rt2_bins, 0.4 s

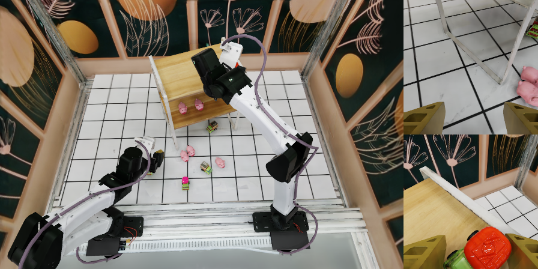R 435 -129 371, 83 -40 -39, -44 -90 -2, 49. L 265 166 109, 80 -32 -50, -37 -93 1, 49. Camera -178 -9 967, 51 -2 -86, -3 -100 0

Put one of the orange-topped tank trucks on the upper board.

0 128 128 127 128 128 128 139 128 128 128 128 128 128 119
